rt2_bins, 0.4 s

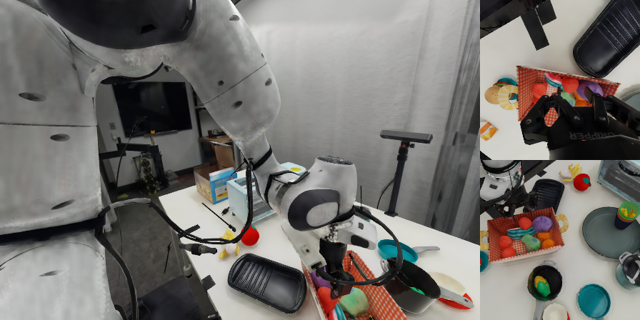R 470 -84 121, 1 1 -100, 41 91 1, 60. Camera 110 -280 590, 52 80 -29, 82 -56 -9

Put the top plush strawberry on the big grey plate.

0 128 128 113 128 128 128 83
